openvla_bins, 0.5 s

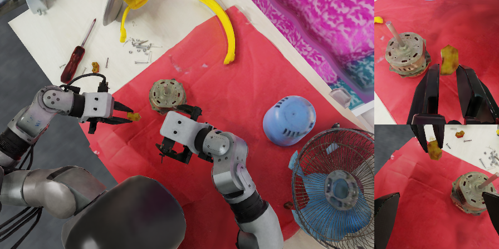R -40 6 797, -68 -23 69, 41 -91 10, 81. L -133 -19 838, 84 18 51, -12 98 -14, 17. Camera 949, 0 -22 -98

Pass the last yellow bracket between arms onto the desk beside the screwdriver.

150 142 127 126 121 203 254 98 109 148 118 104 42 0
